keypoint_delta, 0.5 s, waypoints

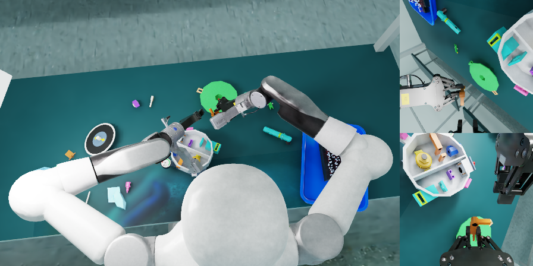R 58 1051 492, -54 83 15, -51 -47 72, 11. L -19 1003 463, 49 54 68, -72 70 -3, 21. Camera 1260, -1 93 36, 100 1 0

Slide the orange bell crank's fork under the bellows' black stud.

R481496505491493506503504490 L500500500503497500497503500
